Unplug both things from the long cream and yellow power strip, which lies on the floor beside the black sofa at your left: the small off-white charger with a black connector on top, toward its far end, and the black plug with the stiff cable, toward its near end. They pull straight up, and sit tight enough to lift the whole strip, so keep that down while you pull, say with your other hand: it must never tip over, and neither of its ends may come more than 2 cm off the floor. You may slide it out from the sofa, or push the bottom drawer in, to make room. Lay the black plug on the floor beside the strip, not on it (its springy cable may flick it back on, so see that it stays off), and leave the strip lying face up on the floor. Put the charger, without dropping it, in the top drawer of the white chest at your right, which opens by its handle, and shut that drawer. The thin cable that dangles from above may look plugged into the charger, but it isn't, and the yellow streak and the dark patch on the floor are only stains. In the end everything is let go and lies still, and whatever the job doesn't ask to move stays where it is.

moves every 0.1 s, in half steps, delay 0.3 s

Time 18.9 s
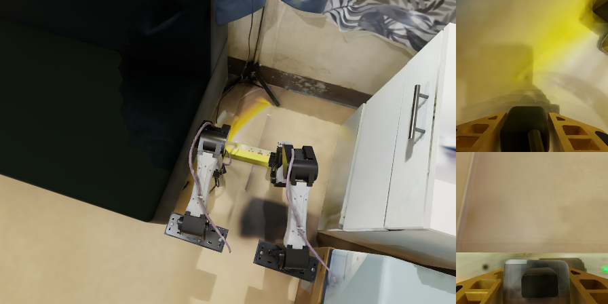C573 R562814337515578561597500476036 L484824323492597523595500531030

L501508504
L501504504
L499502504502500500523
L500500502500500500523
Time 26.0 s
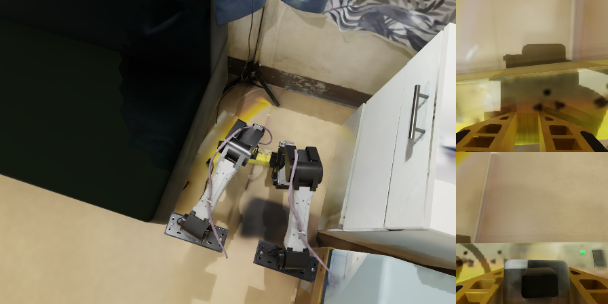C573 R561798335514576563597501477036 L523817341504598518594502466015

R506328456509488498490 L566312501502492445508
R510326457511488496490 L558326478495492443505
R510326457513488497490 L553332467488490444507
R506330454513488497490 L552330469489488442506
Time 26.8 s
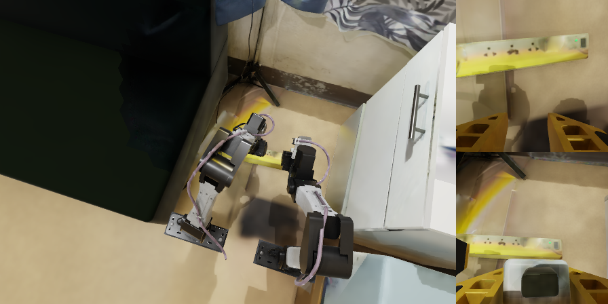C573 R562744319510576565599500484036 L534771332539592511589466470031

R532306479528506494490 L546324461485490441508
R535310473526508494490 L544324459485490441506
R540316468524512493490 L543324455483490441507
R543318465524516493490 L544326451480492442505
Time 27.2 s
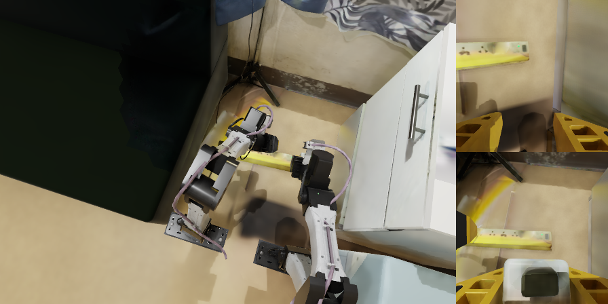C573 R565721309511575565598500483036 L541745328562578510578441476041

R543316463525518491490 L544326451480494442508
R542318458525520491490 L545328447480496444506
R545320457525522491490 L542328442478496444508
R545322455523522491490 L538330441478496446505
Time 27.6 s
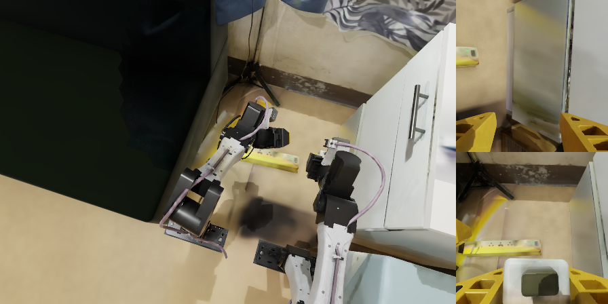C573 R572695303518571568597500474036 L548720324581558512559421484050

R545324463523520491490 L536334441475496447507
R543330475523518491490 L534340442472496451505
R537332490525514489490 L546348451471496454507
R531334501527510488490 L558348462475494457505
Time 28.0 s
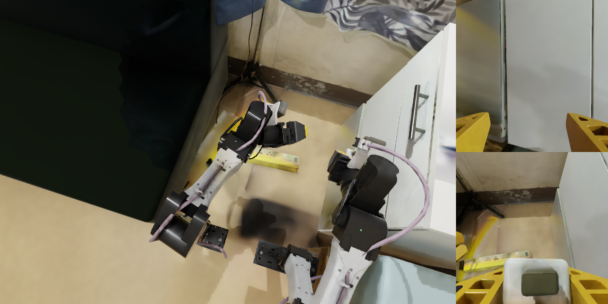C573 R580664295530564571592500461036 L557689318595528513530405488061

R522366503525506489490 L584356482481492465500
R515400499520504492490 L605370499486490472500
R504444493511502496490 L623406518489490483500
R498468491509500498490 L631428530492490490500
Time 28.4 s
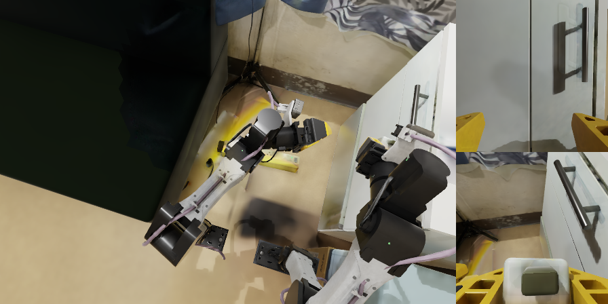C573 R587638296539553576589499455036 L568667310599508509508400497068

R496482491506500499490 L600442527495490493500
R496484489507500497490 L571448520499490494500
R496484489507500497490 L532456513501490494500
R496486489 L511460507504492493500
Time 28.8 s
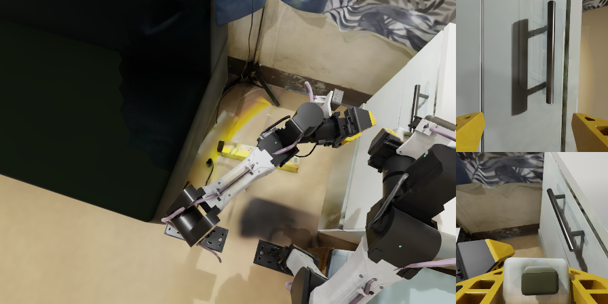C573 R588633297539550577589500455036 L589659312599504509504400502068

R494486488 L499468504501494494500
R494488490 L498472502501496494500
R495492493 L498472500501498494500
R499496496 L498472498501498494500
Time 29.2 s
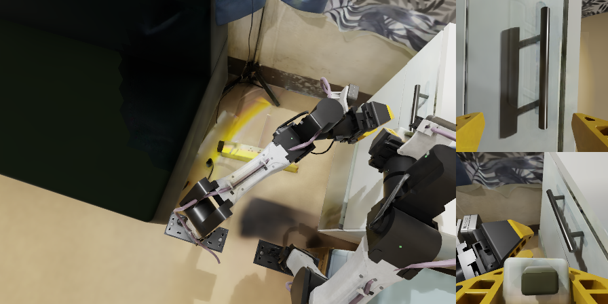C573 R588633296540550577589500455036 L595656314599504513504400502068

L498476498
R502506502 L498484498
R502506502 L498490498
R502506502 L496492499
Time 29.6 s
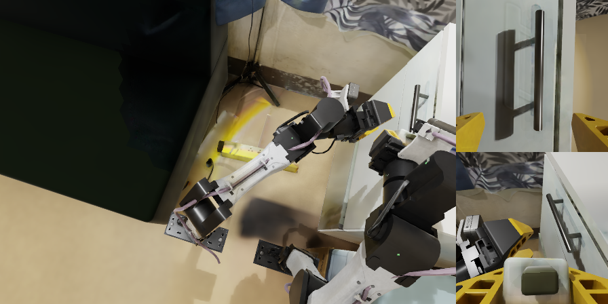C573 R587631295540547579589500455036 L595655314599503514503400502068

R500506502 L497492497
R500506502 L497492497
R500504502 L498492498
L498492498
L498492498
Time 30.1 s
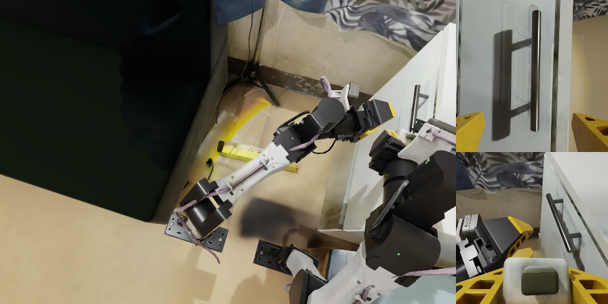C573 R587631295540547578589500455036 L595654314599503514502400503068

L498494498
L498496498
L498496498
L498496500
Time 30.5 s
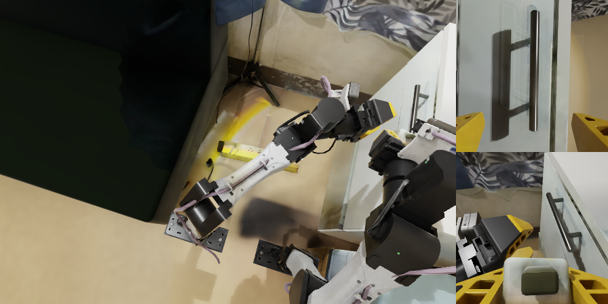C573 R587632295540548578589500455036 L595654314599502514502400502068

L498496500
L498496500
L498496500
L498496500
L498496500
L498496500
L498496500
L516494504
L533494508
L572500519
L608532531496500507500
L611560536493498511500
L593566532493498513500
L562552525493496511500
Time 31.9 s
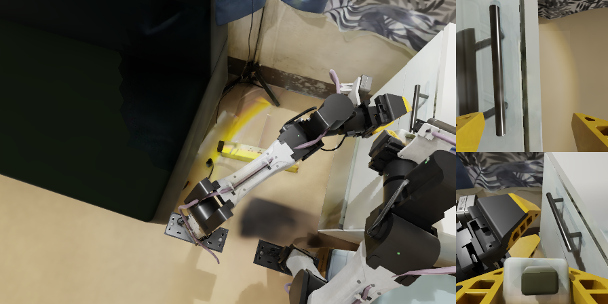C573 R587632295540548578589500455036 L600644314599496513496400498068

L543538518496496507500
L527536515497496505500
L524546514496498507500
L523552516496498509469
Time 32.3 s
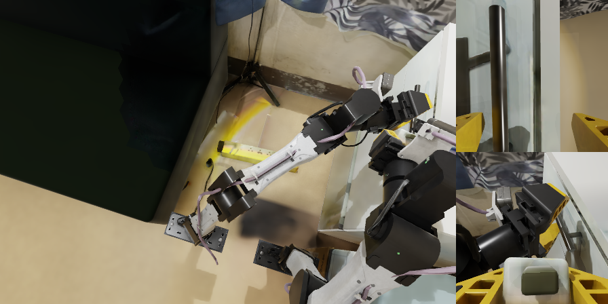C573 R587632295540548578589500455036 L613647317599498513498400500068

L522552513496498509469
L518538512497498505486
L513524507
L513524507
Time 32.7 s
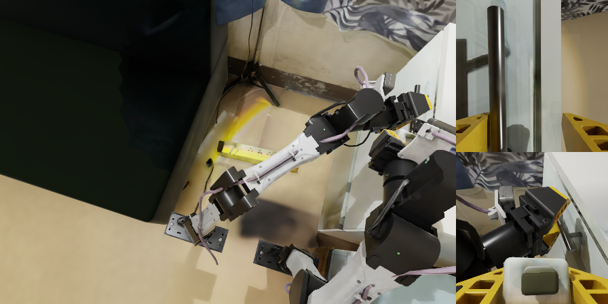C573 R587632295540548578589500455036 L614648317599499513499400500045

L511524507
L509522506497500505468
L505518503499500504468
L502506500500502502487
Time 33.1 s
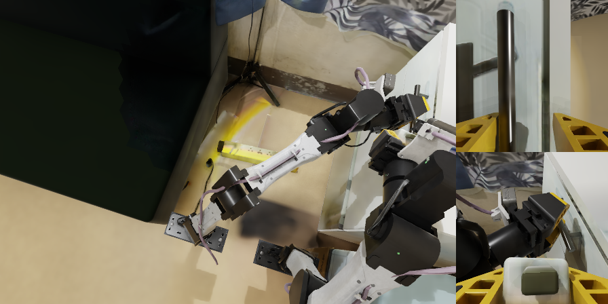C573 R587632295540548578589500455036 L615650318599499514499400500038

L500498500502500500495
L500496500502500498495
L500496500502500498495
L489496504
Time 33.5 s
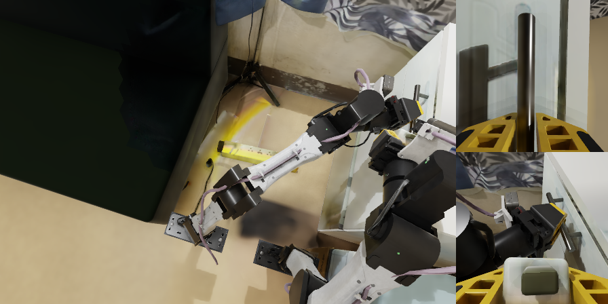C573 R587632295540548578589500455036 L616653318599502514502400502011

L476496507
L445498516
L413498523
L373498536
L348498543501502506490
L340496545
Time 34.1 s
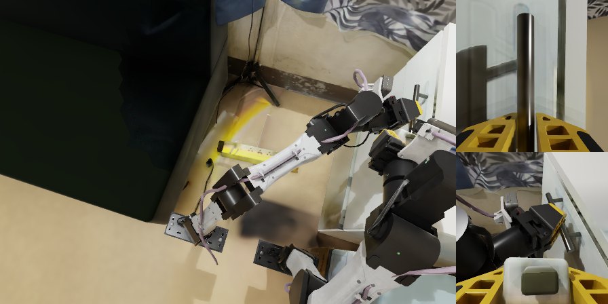C573 R587632295540548578589500455036 L613653319599499515499400502011

L338496545
L338494545
L336494544
L347494541
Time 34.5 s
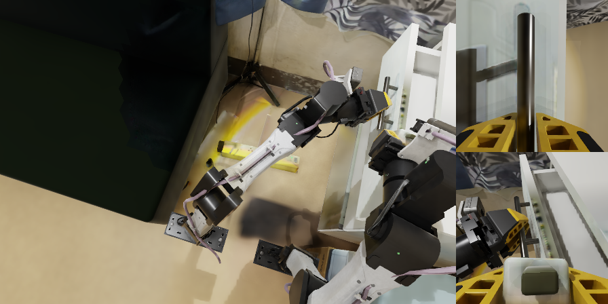C573 R587632295540548578589500455036 L595653325599501514500400502011

L358494537
L389492528
L415492522
L444492512
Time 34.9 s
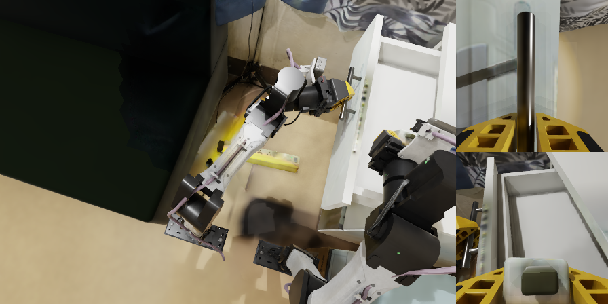C573 R587632295540548578589500455036 L574653331599501512501400502011

L457490509500494498490
L464490506500492498490
L464490506500492498490
L464490506500492498490
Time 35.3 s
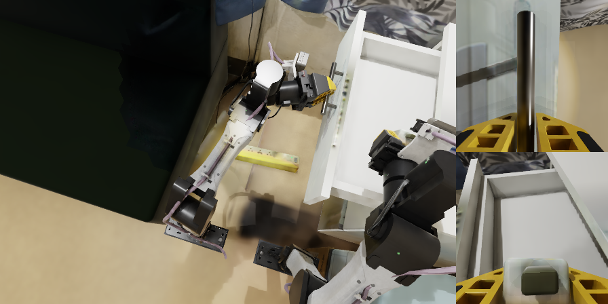C573 R587632295540548578589500455036 L566653334599501510501400502011

L464490506498492498490
L468492505498494500490
L474490504498494500490
L481490502500494500490
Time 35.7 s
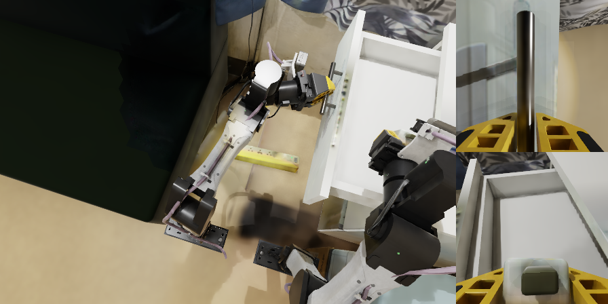C573 R587632295540548578589500455036 L565653334599501510501400502011

L488490499
L492490498
L497490497
L499492496
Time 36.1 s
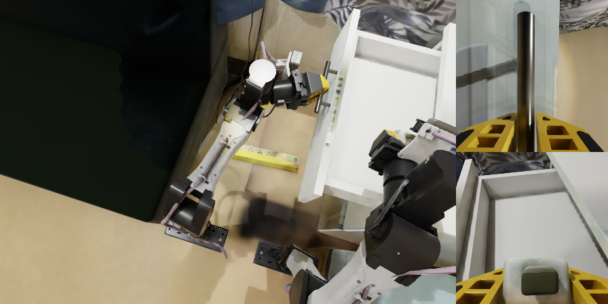C573 R587632295540548578589500455036 L562653335599501512501400502011

L499490496
L499492496
L499492496
L501492496
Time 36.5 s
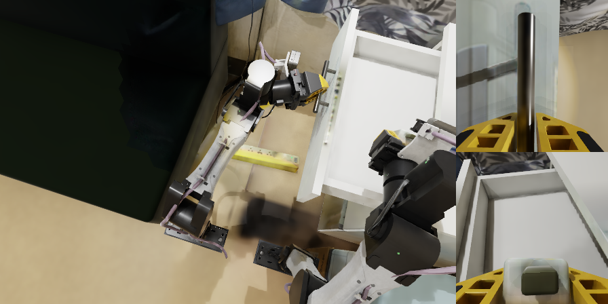C573 R587632295540548578589500455036 L561653336599501513501400502011

L499492496
L499492496
L499492496
L501492496
R503518507493498505490 L501492496
R503536513484496509490 L499492496
R506574528468492515490 L499492496
R507594541461488520490 L499492496
R505600542461484518490 L501492496
R504596538465482517490 L501492496
R499594524475482511490 L501492496
R496600518477482509490 L501494496
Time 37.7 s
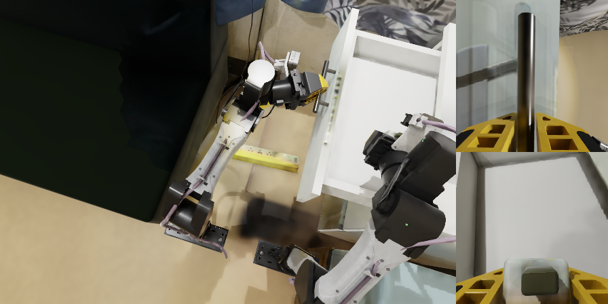C573 R589646299532566567590501456036 L561653336599502513501400502011

R492582508487486505490 L501494496
R490554498496490501490 L501494496
R488524491502492498490 L501494496
R488508489505492497490 L501494496
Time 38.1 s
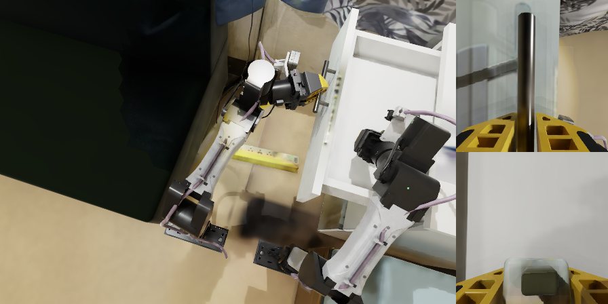C573 R590663305523579557592502461036 L561653336599502514501400502011

R490506491502494498490 L501494496
R491506494 L501494496
R493506494498496502519 L498494498
R493506494498496502519 L500494498
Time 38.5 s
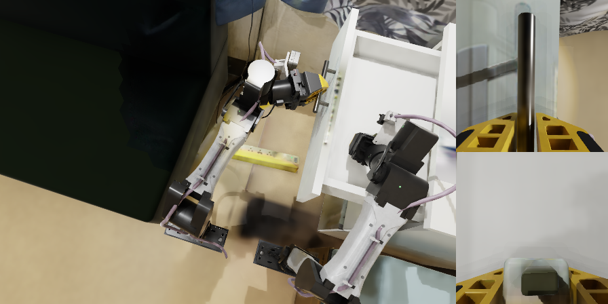C573 R590669305522578558593501463036 L561653336599502514501400502011

R493506494498496502513 L501494496
R493504494 L500494498
R495498495 L500494498
R497496497 L498494498
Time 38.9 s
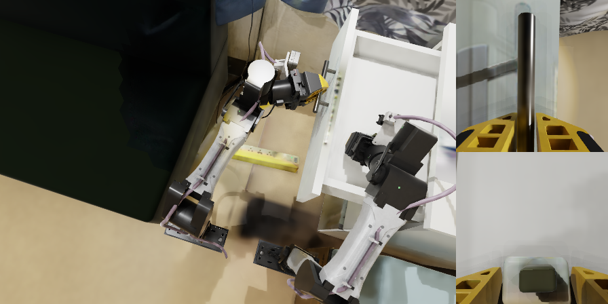C573 R590669305522579558593501463053 L561653336599502514501400502011

R496472491504500499500 L500494498
R497448487507500497500 L500494498
R495390478520506492500 L500494498
R495342476532510485500 L500494498
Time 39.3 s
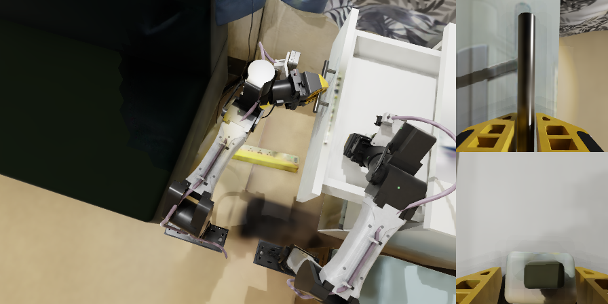C573 R589670303520580556594502465053 L561653336599502514501400502011

R494326472546516480500 L500494498
R495332470554520478500 L498494498
R496374472545522484500 L510494494
R496396474538520486500 L521494490
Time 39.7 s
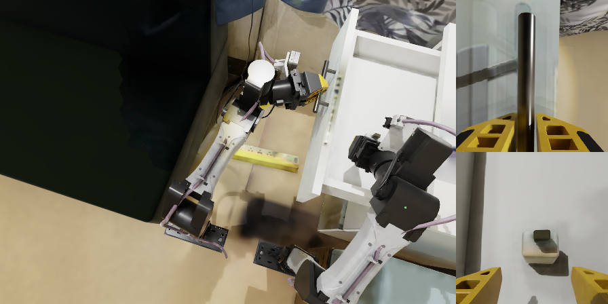C573 R586653298524573564593500464053 L561653336599502514501400502011

R501436486522516493500 L552494481
R507466495513512497500 L580494475
R510482502506510499500 L617494463
R507488504504508499500 L644496455
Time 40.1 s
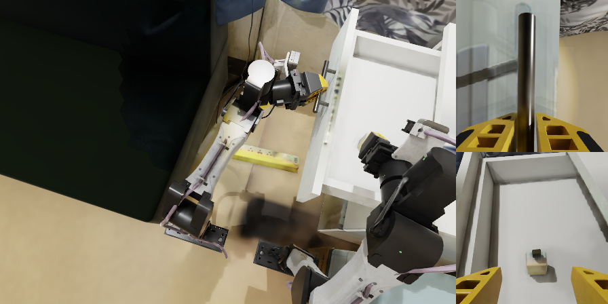C573 R584633294536552577591500458053 L561653336599502515502400503011

R507488504504506499500 L659496452505508497490
R507488504504506499500 L665496450505510497490
R505488503504504501500 L663496451507510497490
R505492505 L661498453507510495490
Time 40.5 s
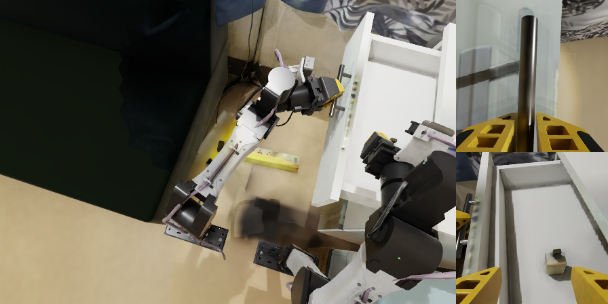C573 R584632293537552577590500456053 L573653332598503519503400505011

R503498505 L654498453507510495490
R501502504 L650500454507508495490
L625500463507508495490
L603500470507508495490
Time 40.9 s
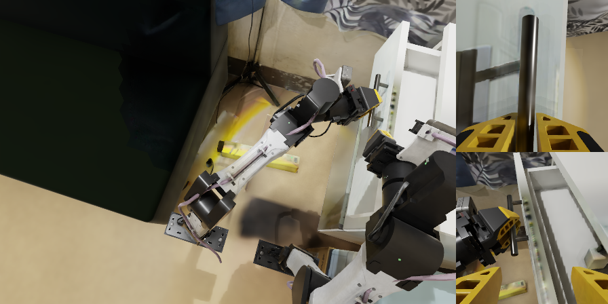C573 R585630294539550577589501454053 L598653324598505518504400505011

L585502477507508495490
L579502477507506495490
L563502484508506494490
L548502488508506494490
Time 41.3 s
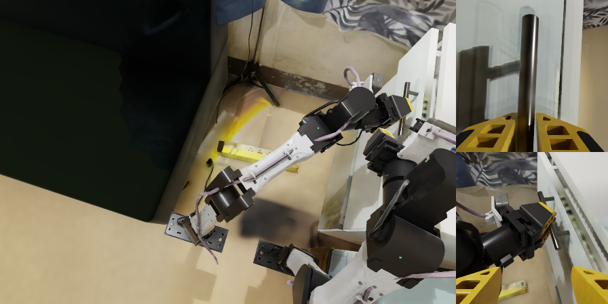C573 R585630294539550577589501454053 L611653320598505517504400505011

L535504492507506495490
L533504491507506495490
L528504494507506495515
L521504497508506494515
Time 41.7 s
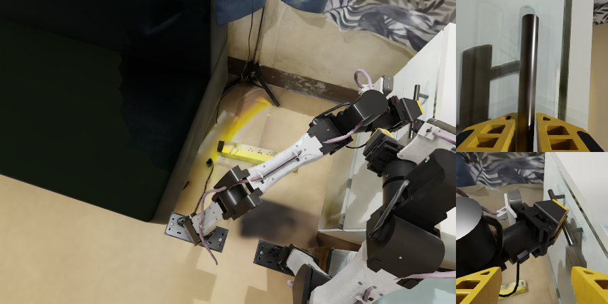C573 R585630294539550577589501454053 L616653318598505517504400505011

L513506499509506496527
L508520500510506500515
L486526497509506504506
L465534490506506508500
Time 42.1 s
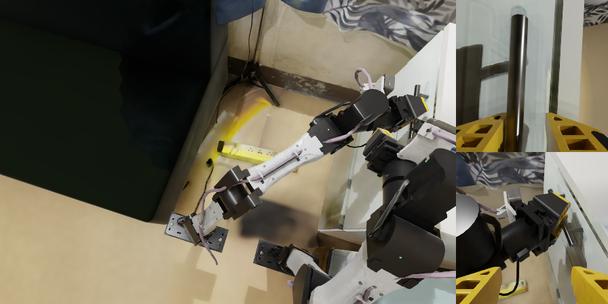C573 R585630294539550577589501454053 L616650318599501517500400505035

L418534483506506508500
L379534482506506510500
L386534488506506510500
L421566494502506517500
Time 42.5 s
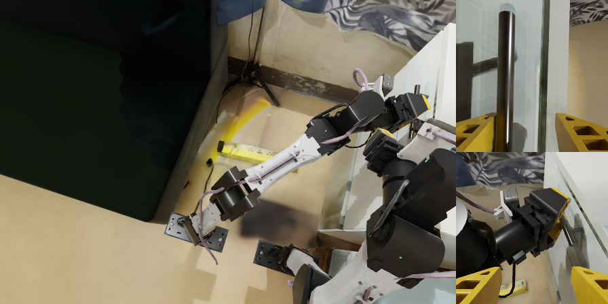C573 R585630294539550577589501454053 L613649317599499516498400504042

L494636509491508529500
L538682529485506540500
L553684537483504539500
L551670536486502536500
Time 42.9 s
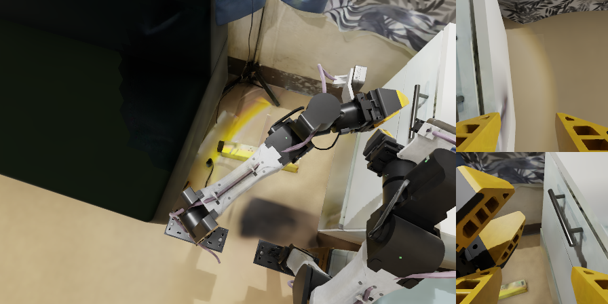C573 R585630294539550577589501454053 L588629311597483516484401494042

L551670536486502536500
L549670536486502536500
L545652535488502532500
L535618528490502526500
